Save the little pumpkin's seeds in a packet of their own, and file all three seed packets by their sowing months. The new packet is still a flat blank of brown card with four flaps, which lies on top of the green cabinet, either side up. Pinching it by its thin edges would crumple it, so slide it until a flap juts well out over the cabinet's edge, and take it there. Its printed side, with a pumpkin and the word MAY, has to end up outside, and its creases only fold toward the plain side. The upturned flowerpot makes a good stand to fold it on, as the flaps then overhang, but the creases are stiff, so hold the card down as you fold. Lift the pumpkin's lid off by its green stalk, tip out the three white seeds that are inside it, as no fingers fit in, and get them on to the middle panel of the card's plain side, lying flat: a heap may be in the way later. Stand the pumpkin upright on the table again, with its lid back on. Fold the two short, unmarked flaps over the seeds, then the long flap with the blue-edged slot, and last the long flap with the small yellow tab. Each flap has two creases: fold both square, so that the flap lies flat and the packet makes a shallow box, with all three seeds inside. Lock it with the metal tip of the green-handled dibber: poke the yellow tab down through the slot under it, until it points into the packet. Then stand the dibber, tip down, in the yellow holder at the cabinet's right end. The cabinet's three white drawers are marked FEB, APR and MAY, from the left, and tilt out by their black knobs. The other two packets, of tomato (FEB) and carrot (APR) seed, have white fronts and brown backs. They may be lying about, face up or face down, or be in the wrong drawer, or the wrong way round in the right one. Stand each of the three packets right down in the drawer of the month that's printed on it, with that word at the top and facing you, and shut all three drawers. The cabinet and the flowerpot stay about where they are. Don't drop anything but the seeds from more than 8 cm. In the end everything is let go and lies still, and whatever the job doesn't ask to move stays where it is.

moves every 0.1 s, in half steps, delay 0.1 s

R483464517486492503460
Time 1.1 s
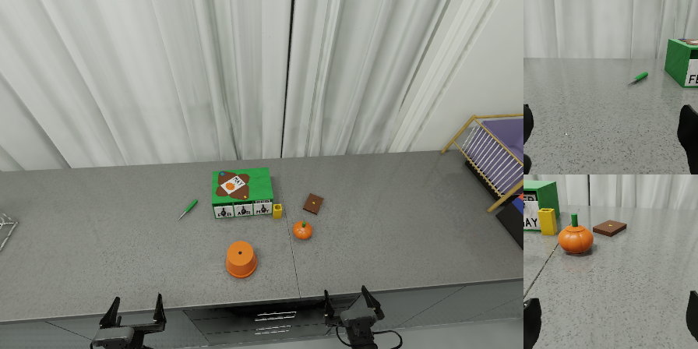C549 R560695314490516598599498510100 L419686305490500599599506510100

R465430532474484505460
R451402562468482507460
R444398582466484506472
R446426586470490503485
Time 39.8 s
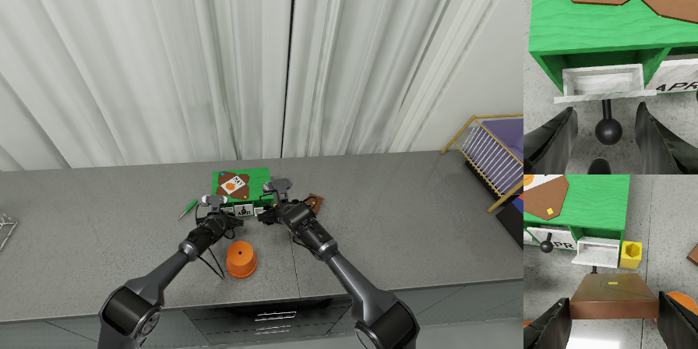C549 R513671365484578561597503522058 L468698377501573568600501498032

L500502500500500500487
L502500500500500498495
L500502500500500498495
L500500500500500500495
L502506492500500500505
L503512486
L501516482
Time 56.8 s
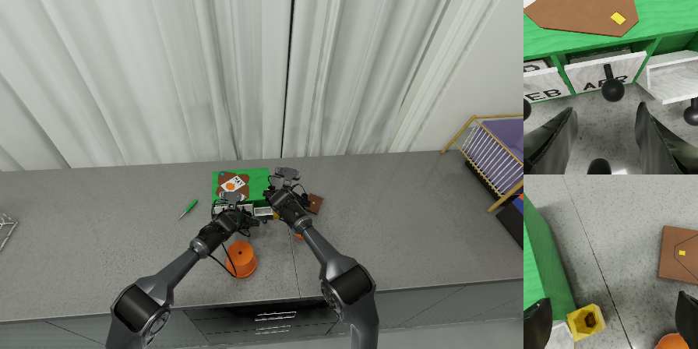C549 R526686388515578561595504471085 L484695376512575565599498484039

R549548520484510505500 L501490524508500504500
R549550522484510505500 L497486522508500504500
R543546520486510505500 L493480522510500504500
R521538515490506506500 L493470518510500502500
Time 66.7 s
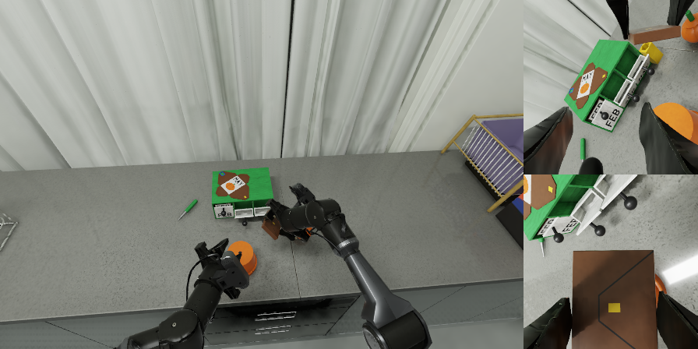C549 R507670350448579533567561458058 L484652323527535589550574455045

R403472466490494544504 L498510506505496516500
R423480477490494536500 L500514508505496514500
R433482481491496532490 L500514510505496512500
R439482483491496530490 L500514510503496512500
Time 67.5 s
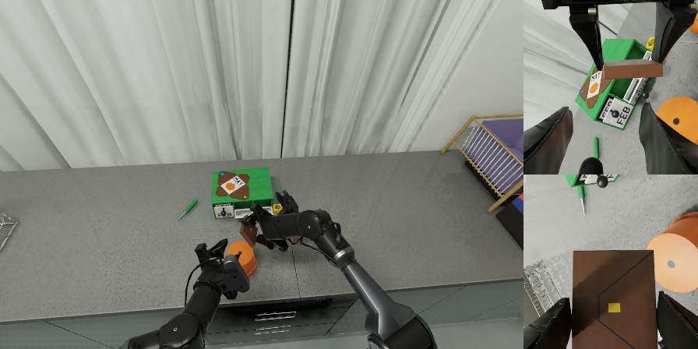C549 R491664342430566528553574459058 L483653323525534591544579458045

R456490492491498522504
R458490494491498522500
R458488494491498520490
R460488494491498520490
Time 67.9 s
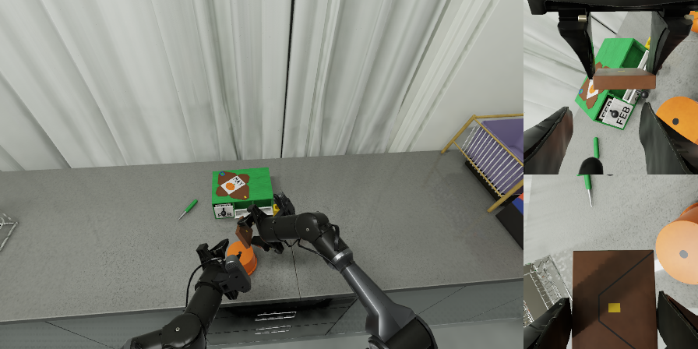C549 R489663341427563528549576458058 L484653323524534591544580458045

R464490496491498518504
R470492499491498516500
R472496501493500514490
R474496501493500514490
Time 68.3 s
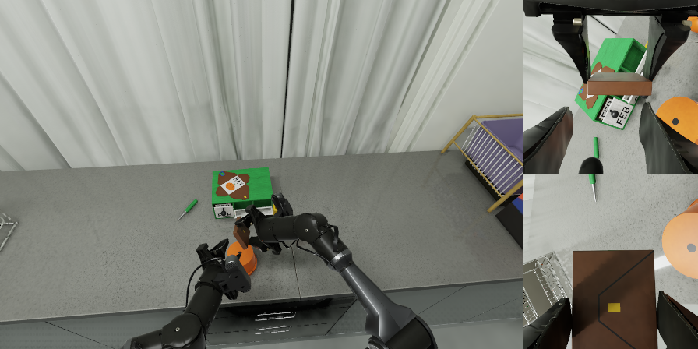C549 R487662340426561527548577458058 L484653323524534591544579458045

R474496501493500514504
R474496503491498514500
R478498503493498512490
R482502503494498508490
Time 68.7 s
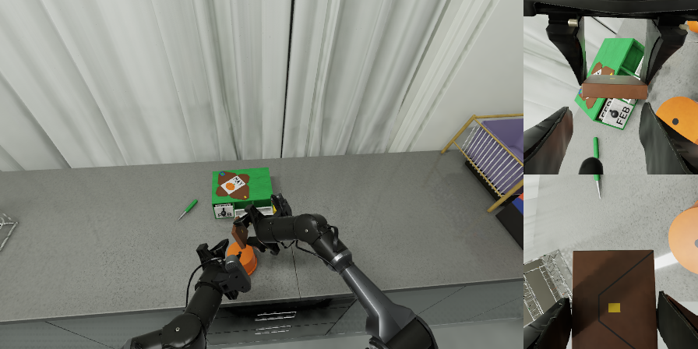C549 R486662339423559526545578457058 L484653323524534591544579458045

R490500504
R494500502
R498496500
R498494500500500500504
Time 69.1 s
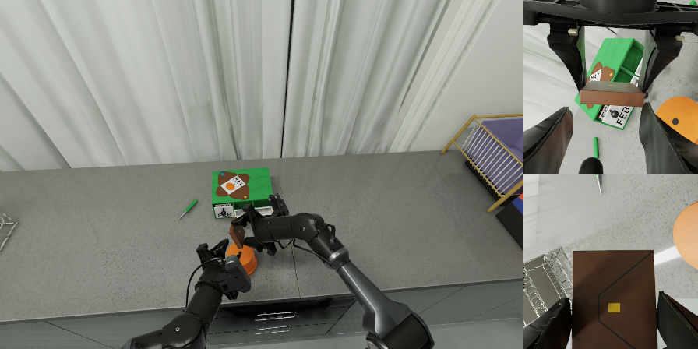C549 R484662340422558525543578455058 L484653323524534591544579458045

R500496500502500500490
R500498500500500500493
R500502498500500500494
R500502498500500500493
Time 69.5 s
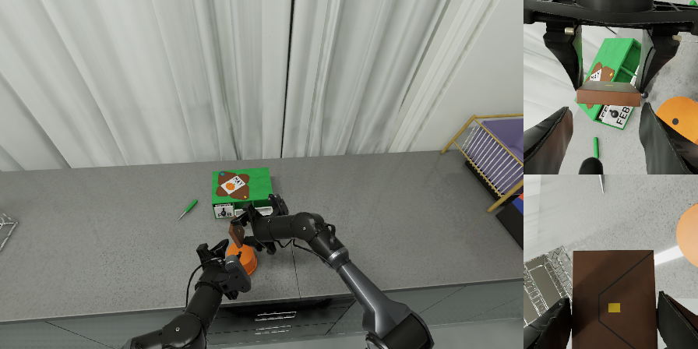C549 R484662340422557525543579456058 L484653323524534591544579458045

L501508514502502500540
L503514528506502500540
L503512526504500500526
L507508526504502498507
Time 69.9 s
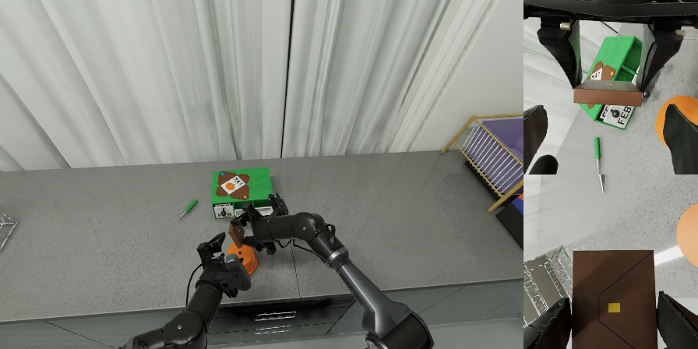C549 R484662340422557525543579456058 L483655325524533591544580460082

L505506524
L505506524
L503504518
L503502516
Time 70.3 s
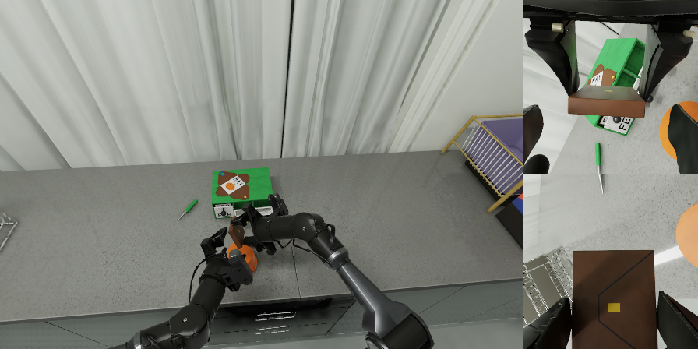C549 R484662340422557525543578455058 L484657329524532592543581460086

L503502516
L503502518
L503500518
L501498516
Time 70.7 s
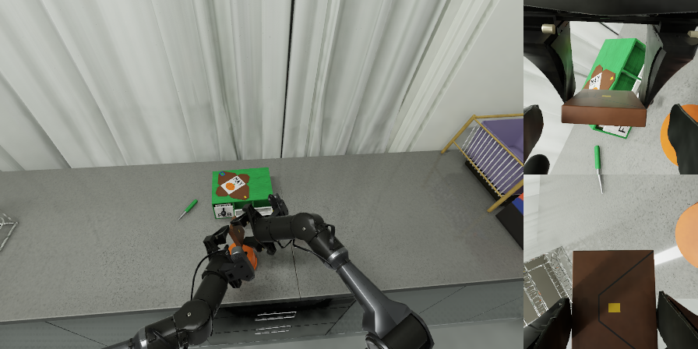C549 R484662340422557525543578455058 L485658331524532591543581460086

L500494510
L500490506
L498490504
L498488504
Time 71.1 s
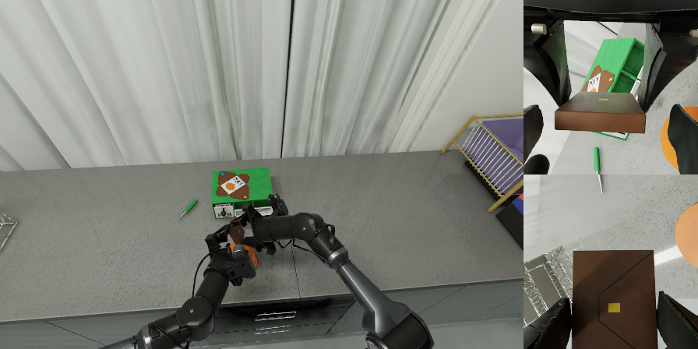C549 R484662340422557525543578455058 L486659333524532591542581460086

L498488502
L498488502
L498488502
L498492502
L498494500
hold
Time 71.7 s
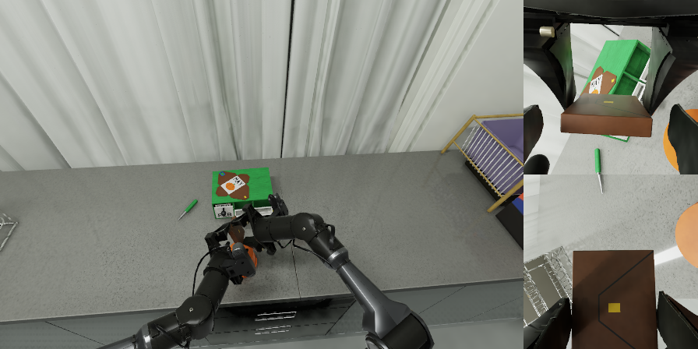C549 R484662340422557525543578455058 L486658333525532592543581460086

hold
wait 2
L498498498502500498465
L498498498502500500465
L500500500500500500479
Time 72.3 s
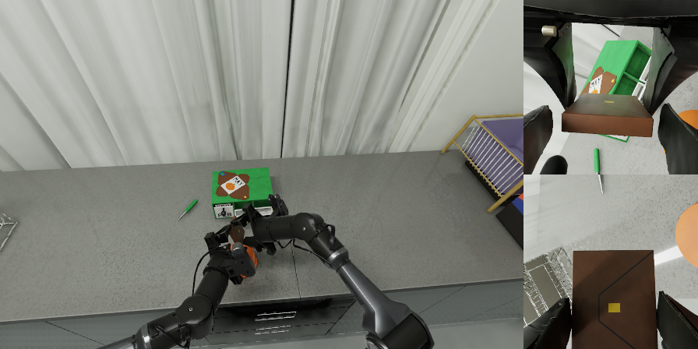C549 R484662340422557525543578455058 L486658333525532592544580460065

L498502500500500502494
L498500500502500502494
L500502500502500502494
L498502500500500502504
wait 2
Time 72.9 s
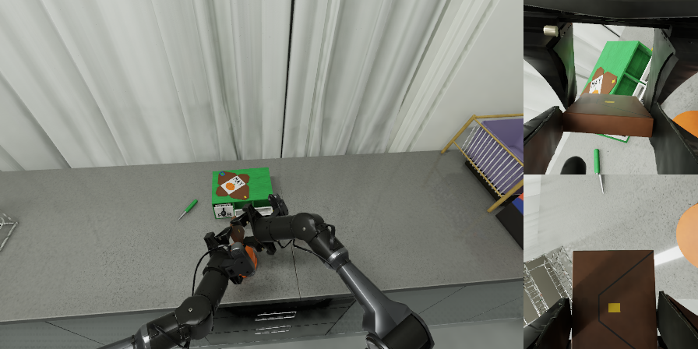C549 R484662340422557525543579456058 L486658333525531592544580460058

hold
R500500500500500500528
R500500500500500500528
R500500500500500500518
hold
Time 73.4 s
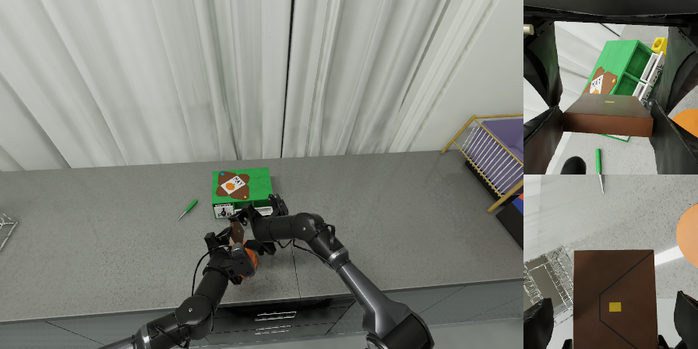C549 R484662340422557525543579456084 L485658333525531592543581460058

hold
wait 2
R522484493
R545470484
R567468481508498492500
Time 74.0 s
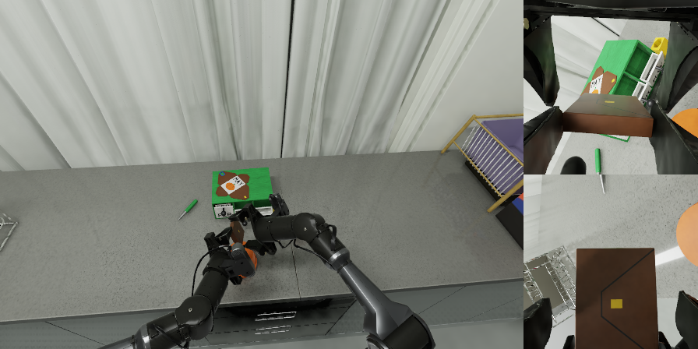C549 R485660339422557526543579456085 L485658333525532592543581460058

R575474483517496485500
R572492491525492477500 L499506514495492486500
R570510499531492471500 L499512528489484475500
R566520505535492468500 L500518538483480467500
